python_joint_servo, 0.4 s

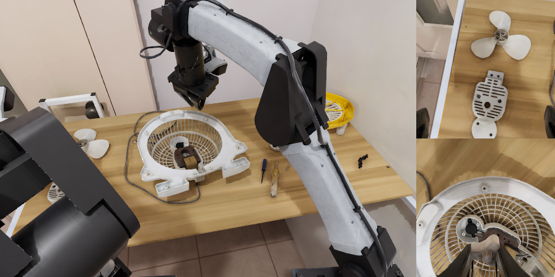R joints 40 135 145 -91 11 77, 386 62 169, 25 -3 -97, -60 -79 -13, 21. L joints 53 65 59 -49 24 30, 227 411 198, 63 17 -75, 27 -96 1, 97. Camera -140 38 538, 73 0 -68, -4 -100 -4
right.servo_j([0.699, 2.355, 2.535, -1.580, 0.187, 1.350])
right.gripper.move(0.021)
left.servo_j([0.930, 1.140, 1.030, -0.860, 0.417, 0.526])
left.gripper.move(0.097)

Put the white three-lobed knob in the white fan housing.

right.servo_j([0.703, 2.259, 2.391, -1.495, 0.207, 1.311])
right.gripper.move(0.016)
left.gripper.move(0.098)
